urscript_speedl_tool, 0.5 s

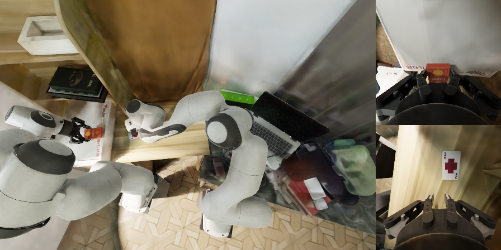R -238 1002 375, 0 100 1, -41 -1 91, 32. L -541 887 316, 42 90 7, -17 0 99, 60. Camera 1055, 1 92 39, 100 -1 0

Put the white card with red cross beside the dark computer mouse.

speedl(in_tool([0.000, 0.000, 0.001, 0.00, 0.00, 0.00]), a=5) # right
rq_move(160) # right
speedl(in_tool([0.000, 0.000, 0.000, 0.00, 0.00, 0.00]), a=5) # left
rq_move(159) # left
